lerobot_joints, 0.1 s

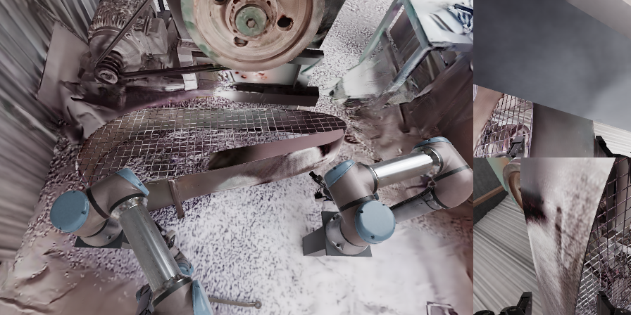R joints 20 7 101 -65 -51 36, 311 -427 308, 39 76 52, 59 23 -77, 68. L joints -53 -2 114 -92 -98 -107, 62 374 313, 67 66 34, -46 2 89, 69. Camera -168 -29 1447, 44 -1 -90, 3 -100 2
{"right_j1.pos": 19.7, "right_j2.pos": 7.0, "right_j3.pos": 100.9, "right_j4.pos": -65.3, "right_j5.pos": -50.9, "right_j6.pos": 36.3, "right_grip.pos": 77, "left_j1.pos": -53.4, "left_j2.pos": -2.0, "left_j3.pos": 114.0, "left_j4.pos": -92.0, "left_j5.pos": -97.6, "left_j6.pos": -106.5, "left_grip.pos": 79}

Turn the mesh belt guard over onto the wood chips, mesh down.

{"right_j1.pos": 26.1, "right_j2.pos": 5.8, "right_j3.pos": 102.1, "right_j4.pos": -61.4, "right_j5.pos": -46.3, "right_j6.pos": 30.2, "right_grip.pos": 69, "left_j1.pos": -54.4, "left_j2.pos": 0.0, "left_j3.pos": 118.4, "left_j4.pos": -98.3, "left_j5.pos": -98.1, "left_j6.pos": -106.2, "left_grip.pos": 72}
